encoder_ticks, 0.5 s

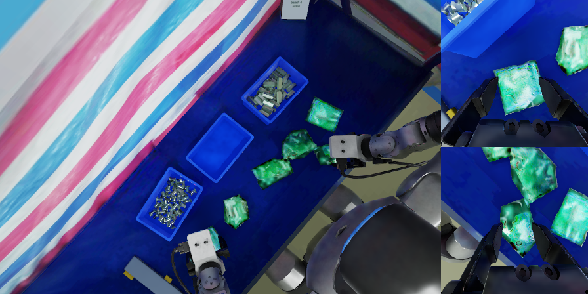R joints -4 -91 62 -36 50 5 -13, 109 -181 13, 33 33 -88, 71 -71 0, 47. L joints 9 60 1 -35 -49 61 0, 188 198 12, 41 -23 -88, -49 -87 0, 65. Camera 236 95 890, 10 -10 -99, -72 -70 0
1998,1012,2759,1636,2618,2109,1900,47,2156,2735,2064,1645,1491,2744,2043,65

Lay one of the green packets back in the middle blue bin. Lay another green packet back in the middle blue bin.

2032,649,2780,1579,2804,1762,2161,3,2214,2812,2419,1608,1236,2859,1908,24
